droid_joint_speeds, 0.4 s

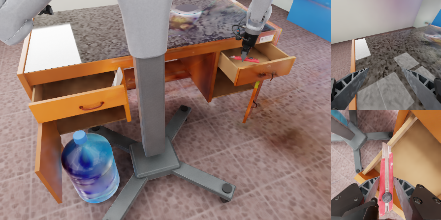R joints -36 4 -37 -82 42 1 21, 73 -544 -58, 1 4 -100, 69 -73 -2, 31. L joints 138 -43 -134 -111 -38 28 -38, 355 405 183, 75 -30 -59, -38 -93 0, 83. Camera -839 177 596, 69 -21 -69, -29 -96 0

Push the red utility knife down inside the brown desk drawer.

[-0.04, -0.41, -0.08, 0.67, 0.35, -0.39, 0.21, 1.00, 0.00, 0.00, 0.00, 0.00, 0.00, 0.00, 0.00, 0.00]
